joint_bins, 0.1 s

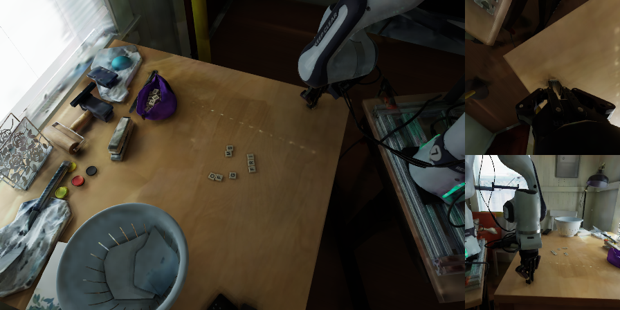R joints -17 21 -22 -151 42 169 -25, 267 -298 14, 0 0 -100, 81 58 0, 17. Camera 586 342 821, -4 -50 -86, -100 10 0

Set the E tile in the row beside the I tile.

132 125 123 127 123 126 132 0
